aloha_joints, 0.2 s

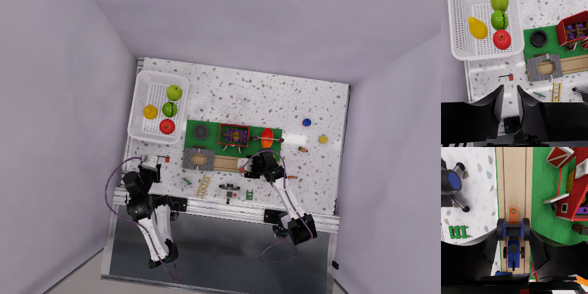R joints 28 90 56 -36 -35 -57, 244 -90 65, -3 63 -78, 100 2 -3, 56. L joints 26 46 61 -60 25 23, 206 337 237, 76 -10 -65, -13 -99 0, 27. Camera 274 52 1429, 4 1 -100, 13 -99 -1
[0.449, 0.810, 1.062, -1.047, 0.430, 0.395, 0.31, 0.490, 1.579, 0.980, -0.636, -0.614, -0.987, 0.64]

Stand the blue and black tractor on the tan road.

[0.449, 0.810, 1.062, -1.047, 0.430, 0.395, 0.31, 0.495, 1.596, 0.949, -0.580, -0.600, -0.984, 0.52]
